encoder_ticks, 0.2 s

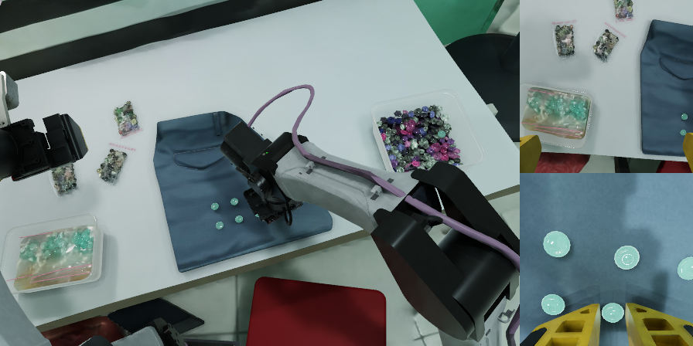R joints 48 115 81 -46 3 16, 283 68 33, 17 10 -98, 52 -85 0, 16. L joints 34 77 98 -84 5 10, 239 372 304, 43 19 -88, 38 -92 -1, 94. Camera 3 -3 725, 45 14 -88, 6 -99 -12
2590,3352,2968,1528,2086,2228,16,2433,2923,3164,1097,2107,2166,94

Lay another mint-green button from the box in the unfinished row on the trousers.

2590,3349,2974,1519,2086,2228,28,2433,2923,3164,1097,2107,2166,94
